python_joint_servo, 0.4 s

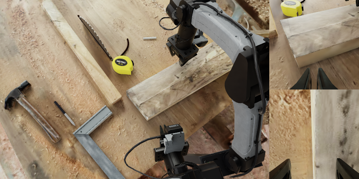R joints 10 132 115 -80 -1 83, 414 -234 66, -11 0 -99, -95 -30 11, 55. L joints -89 121 83 -45 -63 -82, 158 -91 93, 89 -4 -45, -4 -100 -1, 11. Camera 106 19 701, 33 -8 -94, -24 -97 0
right.servo_j([0.178, 2.296, 2.013, -1.397, -0.017, 1.440])
right.gripper.move(0.055)
left.servo_j([-1.548, 2.108, 1.447, -0.788, -1.102, -1.431])
left.gripper.move(0.011)

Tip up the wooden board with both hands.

right.servo_j([0.333, 2.256, 2.033, -1.501, -0.016, 1.602])
right.gripper.move(0.083)
left.gripper.move(0.009)
